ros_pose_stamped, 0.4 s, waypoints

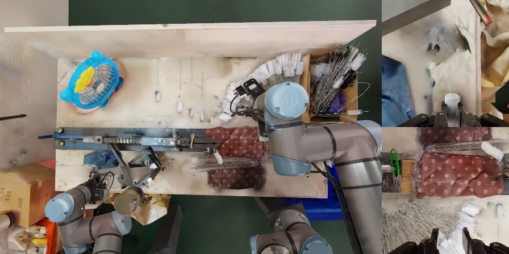R 520 -272 215, -1 -1 -100, 34 94 -1, 36. L 448 415 18, 1 5 -100, -93 38 0, 15. Camera 533 -90 965, 1 4 -100, -34 -94 -5
right_pose: {position: {x: 0.5197, y: -0.2717, z: 0.2150}, orientation: {x: -0.173, y: -0.985, z: 0.004, w: 0.005}}
right_gripper: {position: 0.0358}
left_pose: {position: {x: 0.4481, y: 0.4146, z: 0.0180}, orientation: {x: -0.559, y: 0.829, z: 0.015, w: 0.019}}
left_gripper: {position: 0.0154}

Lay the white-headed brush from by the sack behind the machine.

right_gripper: {position: 0.0365}
left_pose: {position: {x: 0.4542, y: 0.3755, z: 0.1330}, orientation: {x: -0.494, y: 0.869, z: 0.012, w: 0.033}}
left_gripper: {position: 0.0002}
